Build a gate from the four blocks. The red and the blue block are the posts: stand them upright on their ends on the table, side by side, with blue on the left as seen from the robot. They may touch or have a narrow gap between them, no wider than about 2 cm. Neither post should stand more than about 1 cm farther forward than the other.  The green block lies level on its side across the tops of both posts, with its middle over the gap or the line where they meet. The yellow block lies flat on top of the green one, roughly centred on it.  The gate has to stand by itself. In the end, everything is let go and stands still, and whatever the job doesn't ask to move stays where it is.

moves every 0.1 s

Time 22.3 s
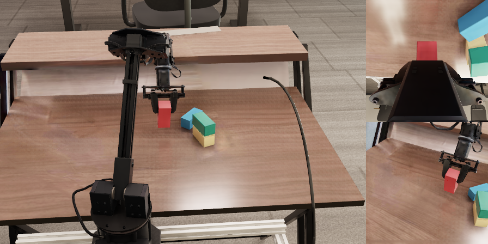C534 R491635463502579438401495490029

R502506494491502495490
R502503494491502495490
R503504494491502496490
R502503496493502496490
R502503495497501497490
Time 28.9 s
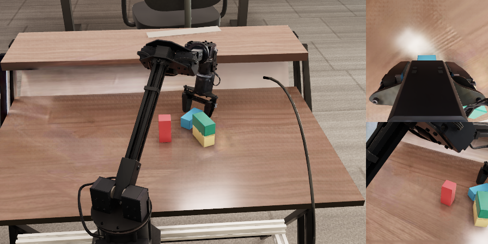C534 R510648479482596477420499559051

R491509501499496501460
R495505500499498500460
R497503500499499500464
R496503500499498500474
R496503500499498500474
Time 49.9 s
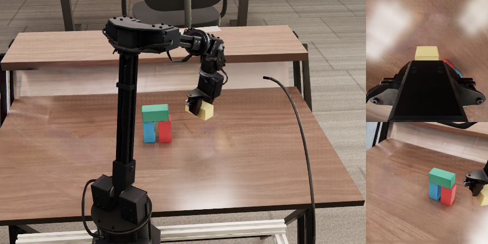C534 R509628456485598512567501574028

R476472501501479498490
R472479502501479498490
R472485502500479497490
R472489502500478497490
R474491502500478498490
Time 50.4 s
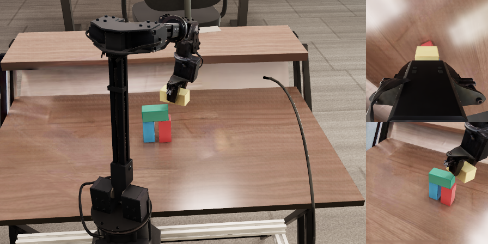C534 R495621457482598507536500593028

R476493502500478498490
R487495501500487497490
R490499500499488498490
R489501500499485498490
R490502500499487498490
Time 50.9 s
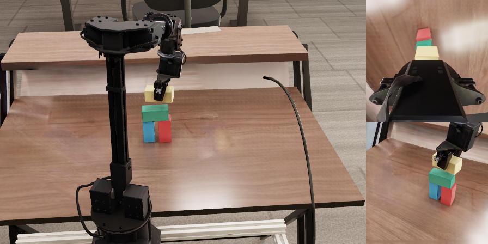C534 R488621458482598503513500599028

R494504500499489499490
R497506500499490498490
R498506499499491498490
R498506499499492499490
R499504499499494499490
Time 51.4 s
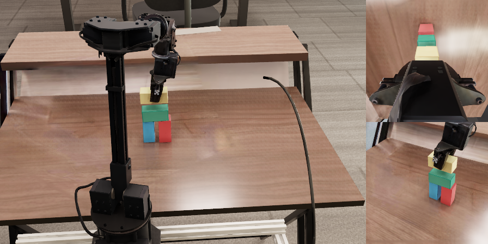C534 R485622458482598500497499600028

R500505499500497498490
R500507499
R502504499
R502501500
R502500500
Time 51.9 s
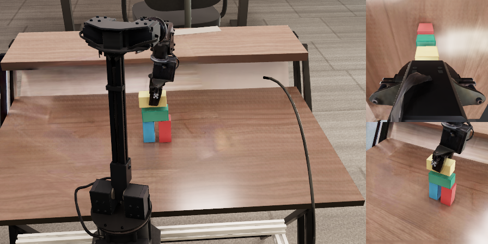C534 R484624457482598499495500600028

R503500500
R503500500
R502500500
hold
hold
hold
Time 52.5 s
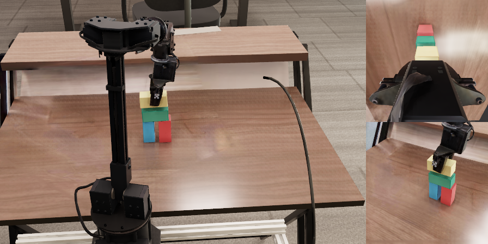C534 R484624457483599499494500600028

R502503500500501499490
R503505500499503499490
R502505499
R502506499499501499490
R501504499
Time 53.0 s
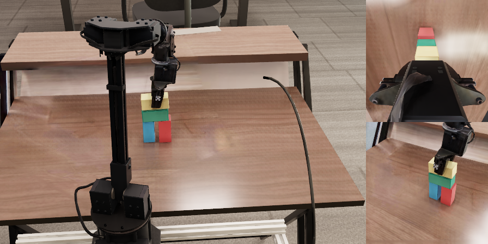C534 R485626458485599499494500600028

R501503499
R500502499500501500520
R500501499500501500520
R500500499499501500516
hold
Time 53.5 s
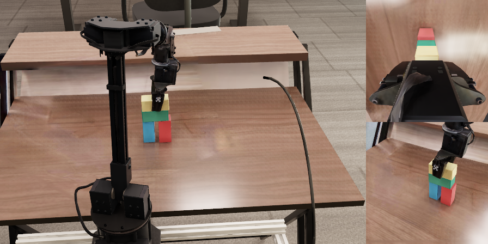C534 R485627458485599499494500600046

hold
hold
hold
R500489501501499500505
R500478502502499500505
R504470500
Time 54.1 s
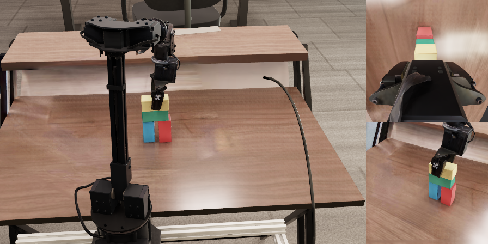C534 R485624457485599497494502600051

R508465500502502500500
R508461501502502499500
R505460501
R504468501
R504475500
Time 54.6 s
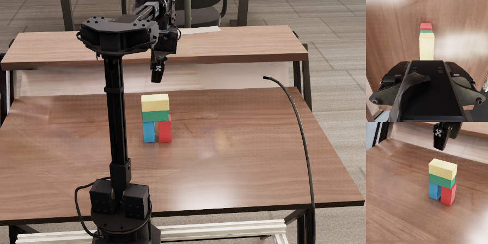C534 R486608458485599498493501600051

R503486499
R503494500
R503497499
R502497499
R502497499
R502497499
R502497500
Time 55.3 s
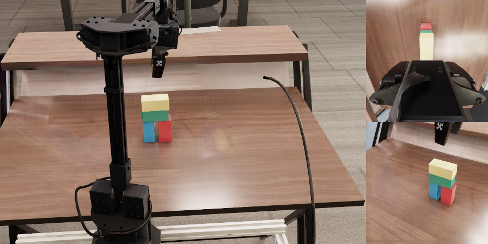C534 R486605458485599499493500600051

R501498499
hold
hold
hold
hold
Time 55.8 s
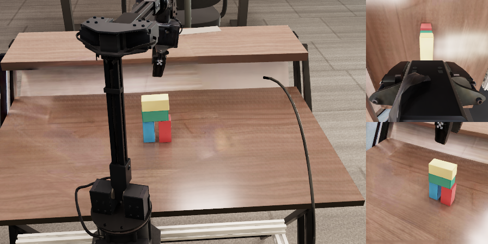C534 R487605458486599499494500600051

hold
hold
hold
hold
hold
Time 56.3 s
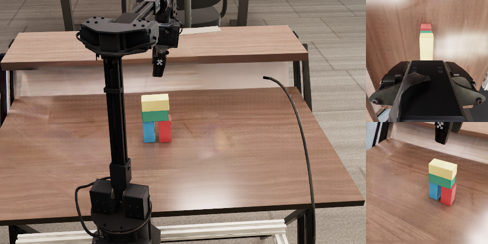C534 R487605458486599499494500600051

hold
hold
hold
hold
hold
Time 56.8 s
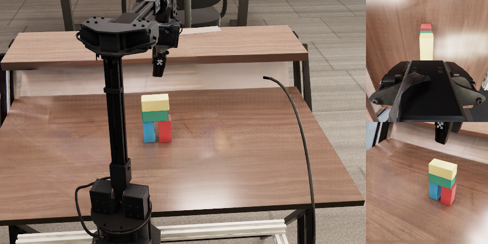C534 R487605458486599499494500600051

done
